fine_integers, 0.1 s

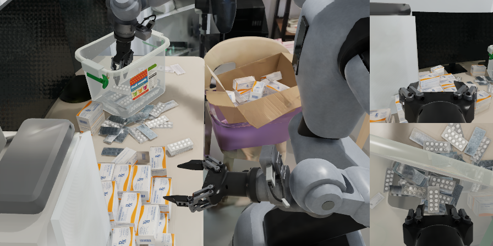R 649 -254 98, 18 -1 -98, 34 94 5, 54. L 416 335 238, 92 -26 -29, -27 -96 1, 90. Camera 365 849 847, 4 -76 -65, -100 -4 0
64901,-25438,9796,5179,29161,289,5373,41647,33470,23755,23795,-3148,17560,8980

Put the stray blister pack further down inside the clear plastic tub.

64760,-22779,14679,3937,28715,1695,5440,41647,33470,23755,23795,-3148,17560,8980
